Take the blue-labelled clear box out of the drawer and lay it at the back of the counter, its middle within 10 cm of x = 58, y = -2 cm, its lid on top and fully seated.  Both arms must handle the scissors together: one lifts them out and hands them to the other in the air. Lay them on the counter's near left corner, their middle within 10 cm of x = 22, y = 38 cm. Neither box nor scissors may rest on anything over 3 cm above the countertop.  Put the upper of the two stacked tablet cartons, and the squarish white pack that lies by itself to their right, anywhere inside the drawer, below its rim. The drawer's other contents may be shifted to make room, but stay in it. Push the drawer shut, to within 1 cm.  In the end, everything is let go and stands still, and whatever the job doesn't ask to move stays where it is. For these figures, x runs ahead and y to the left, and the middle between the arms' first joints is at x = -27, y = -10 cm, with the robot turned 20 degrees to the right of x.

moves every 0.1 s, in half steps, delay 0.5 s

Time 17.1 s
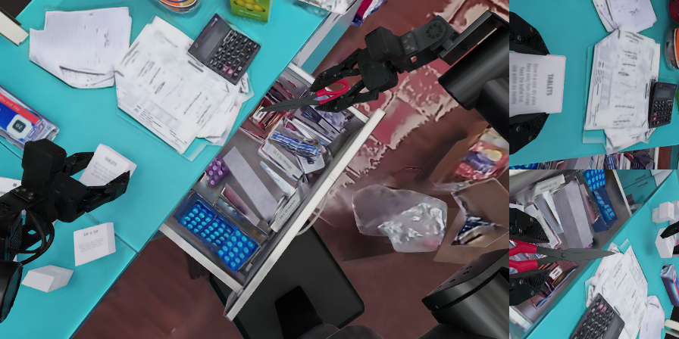C583 R535674310429569482475500597037e628621250 L430674274526582551588501453073e404620165

L685508511500468497490e590550563
L699516506495466496490e601548566
L687550498491470499490e603548555
L665580494488478499490e599544540
L588610495487492501490
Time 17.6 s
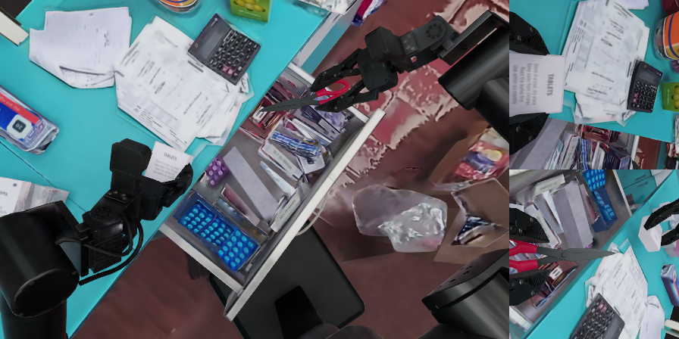C583 R535674310429569482475500597037e628621250 L460673277518580558595502469073e421641178

L522624501487498501490
L489612502490498500490
L487592501
L488562503
L489546502
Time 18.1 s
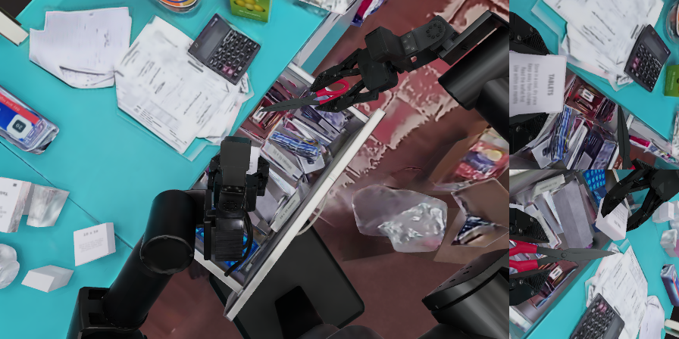C583 R535674310429569482475500597037e628621250 L496685280505582558600500491073e440651188

L494520505
L493506503
L494502501
L494502501
L496502502
